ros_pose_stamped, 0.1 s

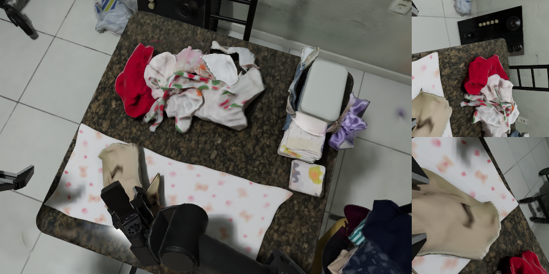R 246 247 72, 38 55 -74, 79 -61 -5, 57. L 260 475 223, 77 -23 -60, -27 -96 2, 107. Camera 219 14 959, 27 9 -96, 32 -95 0
right_pose: {position: {x: 0.2462, y: 0.2465, z: 0.0723}, orientation: {x: -0.840, y: -0.405, z: -0.314, w: 0.179}}
right_gripper: {position: 0.0565}
left_pose: {position: {x: 0.2602, y: 0.4750, z: 0.2227}, orientation: {x: 0.887, y: -0.120, z: 0.441, w: 0.070}}
left_gripper: {position: 0.1066}

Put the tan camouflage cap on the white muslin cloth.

right_pose: {position: {x: 0.2467, y: 0.2457, z: 0.0712}, orientation: {x: -0.839, y: -0.407, z: -0.317, w: 0.173}}
right_gripper: {position: 0.0976}
